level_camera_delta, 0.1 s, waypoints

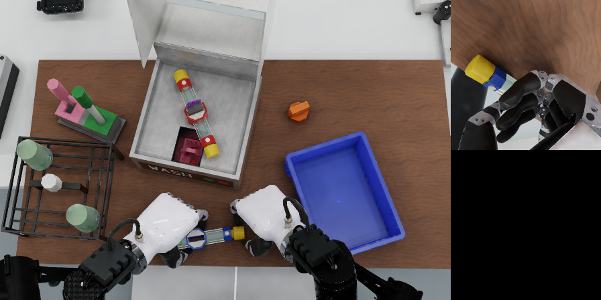R 0 932 100, -60 76 -25, -38 0 92, 23, tips -56 114 185, -63 163 203, -63 120 151, -83 124 141, -103 129 132. L -79 926 88, 48 85 -24, 49 -3 87, 35, tips 36 110 188, 38 181 198, 43 127 147, 64 131 139, 85 135 132. Camera 976, -3 96 26, 100 3 0

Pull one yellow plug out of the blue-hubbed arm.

R516502504501500500477 L500500500500500501465t500500500
